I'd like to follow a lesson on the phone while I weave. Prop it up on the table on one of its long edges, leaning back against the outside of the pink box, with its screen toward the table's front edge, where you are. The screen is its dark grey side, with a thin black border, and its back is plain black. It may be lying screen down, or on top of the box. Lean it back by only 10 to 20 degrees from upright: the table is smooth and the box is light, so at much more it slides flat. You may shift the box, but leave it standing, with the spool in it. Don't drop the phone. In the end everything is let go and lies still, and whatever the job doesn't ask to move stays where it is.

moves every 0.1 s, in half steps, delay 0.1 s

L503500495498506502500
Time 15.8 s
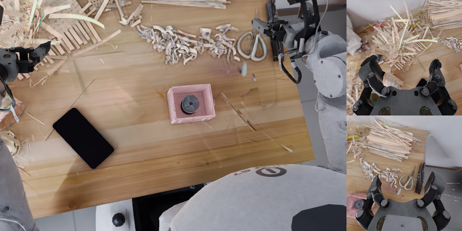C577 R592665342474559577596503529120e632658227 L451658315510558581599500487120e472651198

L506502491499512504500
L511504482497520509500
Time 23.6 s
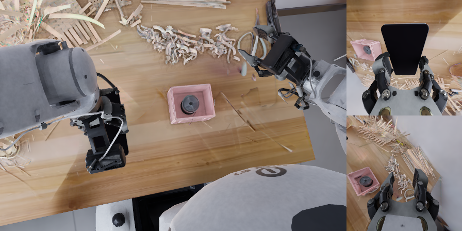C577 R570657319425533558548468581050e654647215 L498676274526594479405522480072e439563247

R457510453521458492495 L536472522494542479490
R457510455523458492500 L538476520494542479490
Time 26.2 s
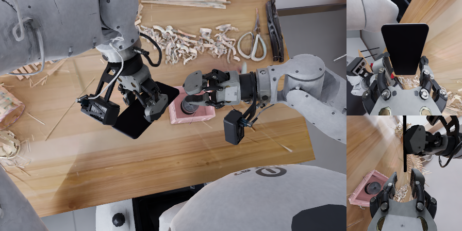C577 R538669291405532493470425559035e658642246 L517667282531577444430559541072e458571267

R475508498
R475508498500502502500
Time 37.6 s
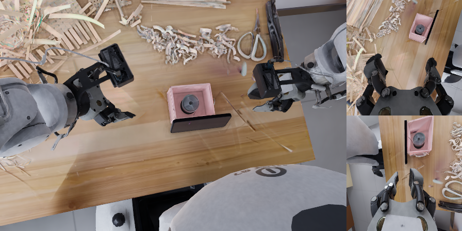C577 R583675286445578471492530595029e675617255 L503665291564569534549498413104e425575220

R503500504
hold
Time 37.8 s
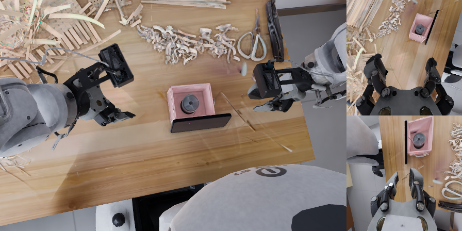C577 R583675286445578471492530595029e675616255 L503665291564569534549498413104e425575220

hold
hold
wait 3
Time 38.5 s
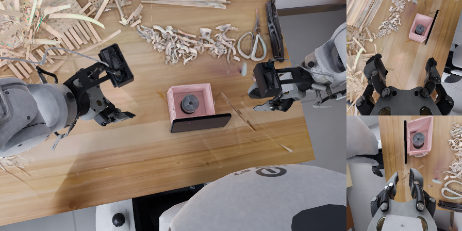C577 R583675287445579471492530595029e675616255 L503665291564569534549498413104e425575220

hold
hold
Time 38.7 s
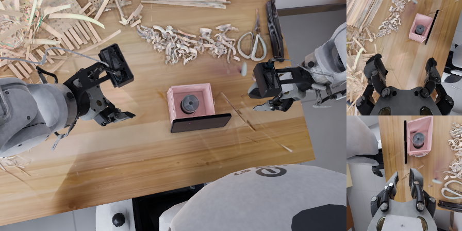C577 R583675287445579471492530595029e675616255 L503665291564569534549498413104e425575220

hold
hold
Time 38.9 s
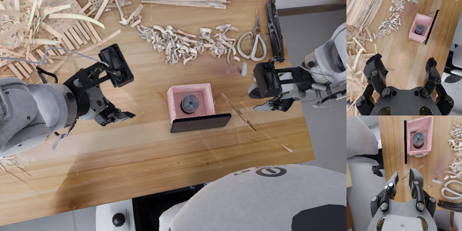C577 R583675287445579471492530595029e675616255 L503665291564569534549498413104e425575220

hold
hold
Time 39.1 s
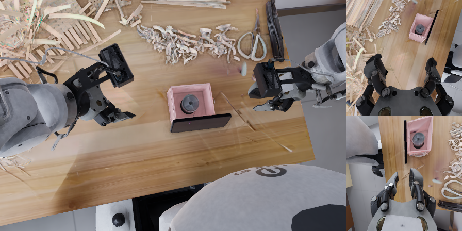C577 R583675287445579471492530595029e675616255 L503665291564569534549498413104e425575220

done
